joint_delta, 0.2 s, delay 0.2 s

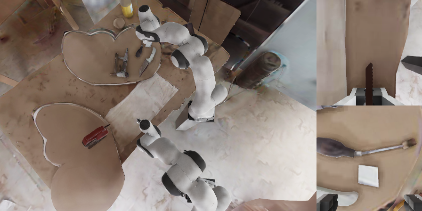R joints -51 40 0 -83 -4 124 1, 451 -869 180, -3 -4 -100, -8 -100 5, 78. L joints -47 39 0 -116 0 156 126, 400 -122 4, 0 0 -100, -80 61 0, 8. Camera 304 2 1289, 2 -25 -97, -100 -7 0

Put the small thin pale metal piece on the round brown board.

L504437500476500459504492
